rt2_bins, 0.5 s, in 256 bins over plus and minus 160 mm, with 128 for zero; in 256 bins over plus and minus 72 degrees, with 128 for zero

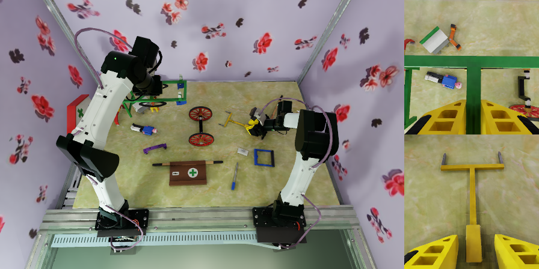R 425 -248 16, 36 71 -60, 89 -45 1, 35. L 409 173 295, 49 0 -87, 1 -100 0, 12. Camera -106 -5 847, 50 -1 -86, -1 -100 0

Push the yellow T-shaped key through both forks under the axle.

0 128 128 128 128 128 128 157 128 128 128 128 128 128 255
